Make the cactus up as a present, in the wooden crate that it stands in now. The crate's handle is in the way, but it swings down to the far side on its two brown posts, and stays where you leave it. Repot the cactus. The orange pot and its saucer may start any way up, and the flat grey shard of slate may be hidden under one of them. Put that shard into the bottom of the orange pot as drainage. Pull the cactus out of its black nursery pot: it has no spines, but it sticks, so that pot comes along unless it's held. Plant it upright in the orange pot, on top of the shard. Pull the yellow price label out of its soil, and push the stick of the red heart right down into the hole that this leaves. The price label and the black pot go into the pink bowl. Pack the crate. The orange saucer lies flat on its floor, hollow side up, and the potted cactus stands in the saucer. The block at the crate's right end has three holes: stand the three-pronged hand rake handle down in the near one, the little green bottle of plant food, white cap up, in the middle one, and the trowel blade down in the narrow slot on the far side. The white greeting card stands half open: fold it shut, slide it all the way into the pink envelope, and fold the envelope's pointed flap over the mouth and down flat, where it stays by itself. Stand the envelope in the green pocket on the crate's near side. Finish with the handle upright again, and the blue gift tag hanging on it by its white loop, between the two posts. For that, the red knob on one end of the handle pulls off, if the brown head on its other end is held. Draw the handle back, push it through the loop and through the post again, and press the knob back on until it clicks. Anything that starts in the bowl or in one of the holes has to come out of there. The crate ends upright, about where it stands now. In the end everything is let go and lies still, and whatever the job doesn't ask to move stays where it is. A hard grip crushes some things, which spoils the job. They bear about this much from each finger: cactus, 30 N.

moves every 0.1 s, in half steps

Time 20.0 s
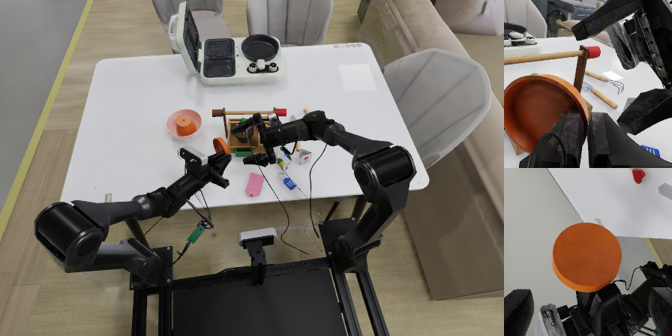C561 R486673363407536496533579448083 L478677366562521576579488439002

L457546551499484546500
L453546549497486546500
L449546547497488546500
L447544543495490546500
L445544539493492546500
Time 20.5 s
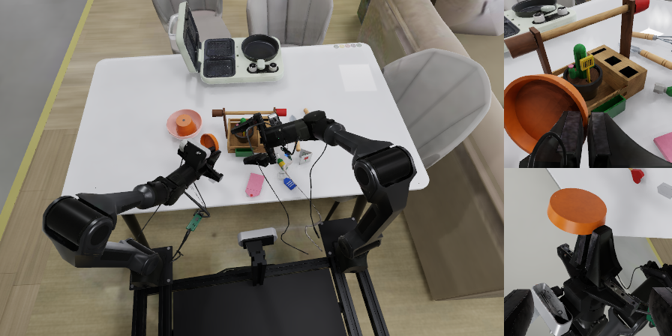C561 R486673363407536496533578447083 L469687375545540579582515445002

L442544534489494545500
L438542532487494545500
L436542526485496547500
L435544520485498547500
L431544516481500545500
